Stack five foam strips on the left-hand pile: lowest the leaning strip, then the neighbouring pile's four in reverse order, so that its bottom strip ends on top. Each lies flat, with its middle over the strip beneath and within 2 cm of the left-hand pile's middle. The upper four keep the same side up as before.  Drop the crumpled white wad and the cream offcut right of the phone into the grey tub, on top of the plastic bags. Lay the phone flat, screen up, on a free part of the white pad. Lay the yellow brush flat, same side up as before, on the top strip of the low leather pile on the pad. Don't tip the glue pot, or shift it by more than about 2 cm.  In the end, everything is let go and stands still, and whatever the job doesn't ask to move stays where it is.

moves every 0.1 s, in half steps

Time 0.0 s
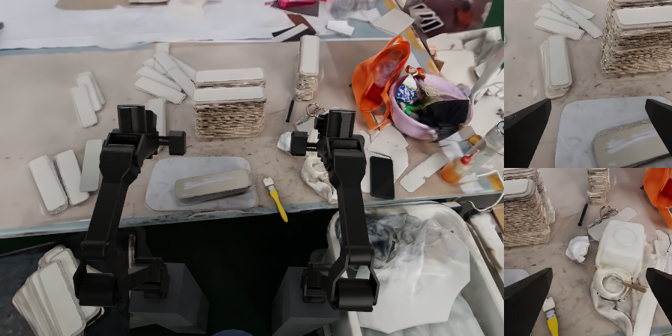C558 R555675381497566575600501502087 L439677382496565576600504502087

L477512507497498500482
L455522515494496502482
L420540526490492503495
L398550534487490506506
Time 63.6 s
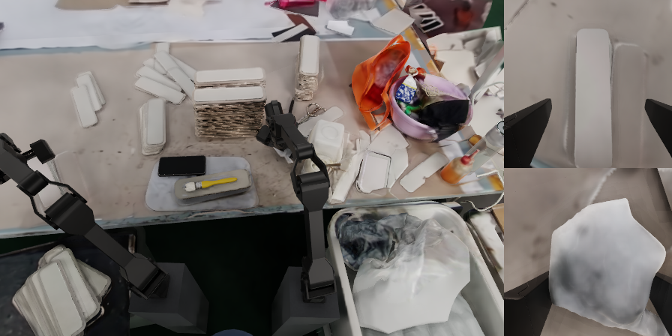C558 R537736414516594530586502449073 L330709375467587536577503563086

R502404496
R506384492
R523398465500506500500
R539426441500512500500
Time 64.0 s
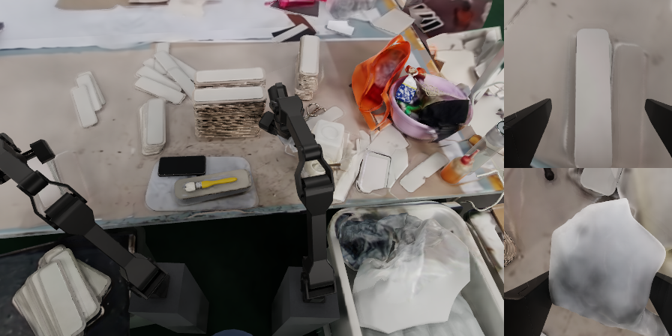C558 R538717411516594531586502449073 L330709375467587536577503563086

R562454409500518500500
R575466390499522498500
R582472381497522500500
R584472382498522501500
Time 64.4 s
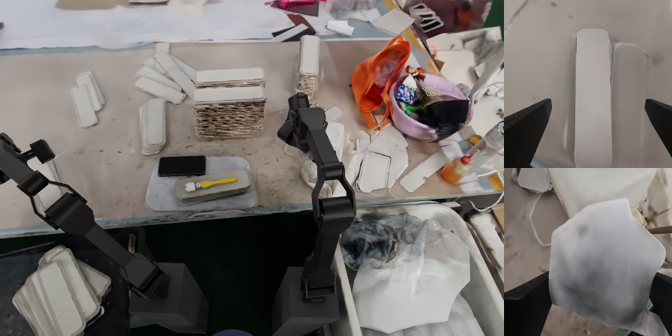C558 R554708388521594527576502435073 L330709375467587536577503563086

R587476382500522500500
R589482383500522500500
R593490387500526500500
R596494387498532501500
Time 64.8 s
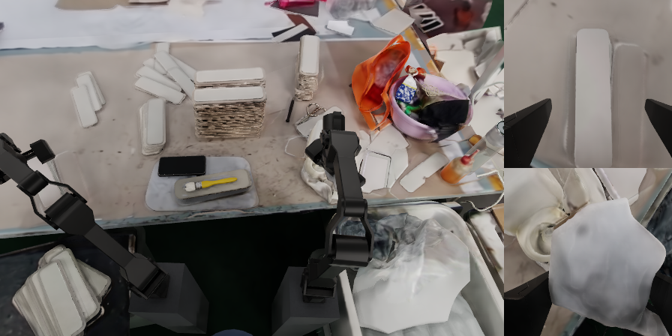C558 R570705367524594524566502425073 L330709375467587536577503563086

R597498389498534501500
R599502390498534501500
R601506394500534500500
R604510394500534500500
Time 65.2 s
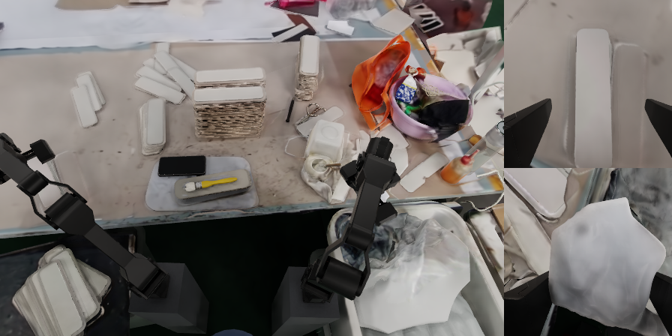C558 R592705341529594516543502410073 L330709375467587536577503563086

R604510394500534500500
R604510394498534501500
R604510397500532500500
R602510395500532500500
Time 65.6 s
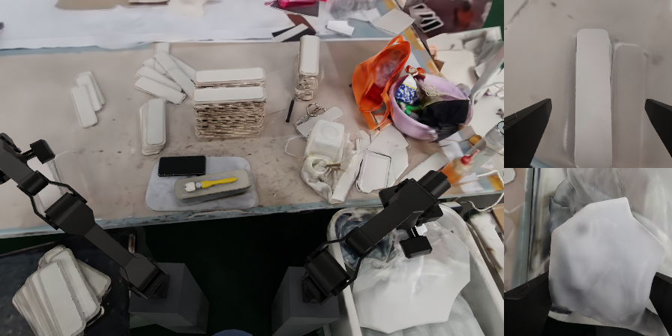C558 R613707320532594509520502402073 L330709375467587536577503563086

R600514392500534500500
R597520389498534501500
R589532388500534500500
R582542386500532500500
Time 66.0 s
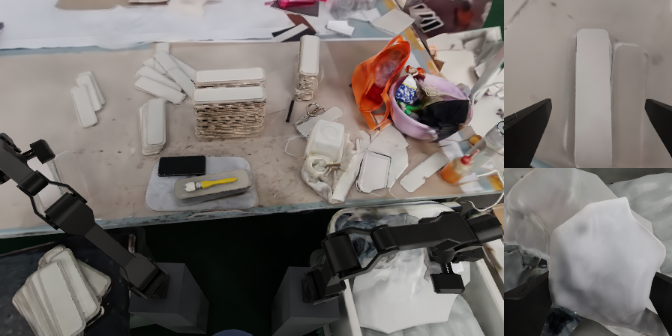C558 R631713297533594500496502400073 L330709375467587536577503563086

R572556384503528500500
R564564383504526499500
R552576385504524499500
R544584387504524499500
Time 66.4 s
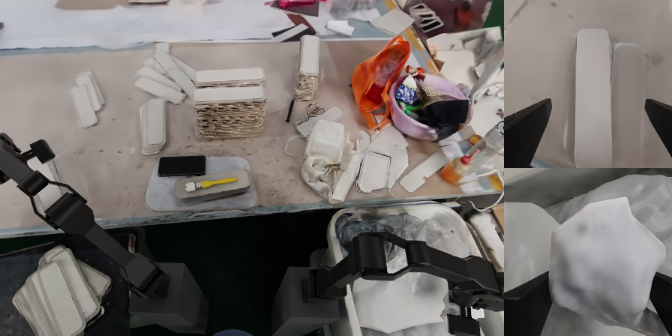C558 R642727274533594497477505403073 L330709375467587536577503563086

R532576402504522499500
R526566416503518497500
R519544445502510499500
R513528466502506499500
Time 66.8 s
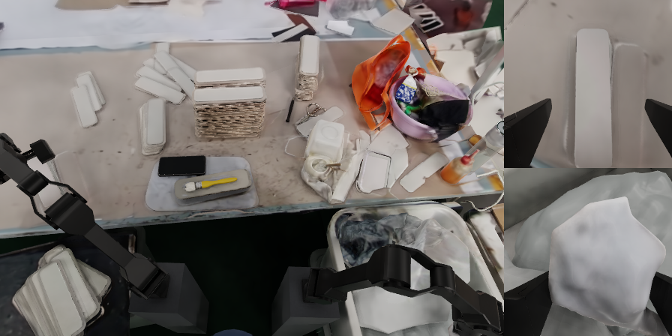C558 R646738259534594495467507406073 L330709375467587536577503563086

R507512486
R502504496
hold
hold
hold
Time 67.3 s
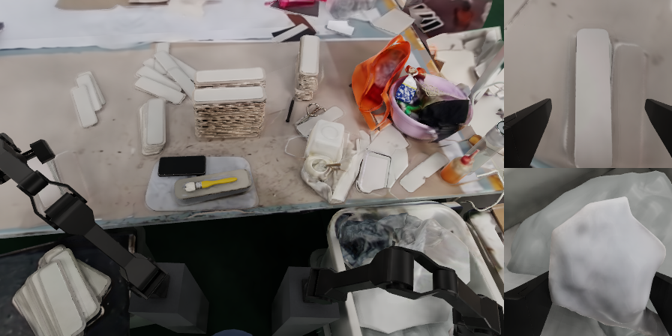C558 R647740258534594495466507406073 L330709375467587536577503563086

R500500500500500500514
R500500500500500500513
R500500500500500500508
R500498500
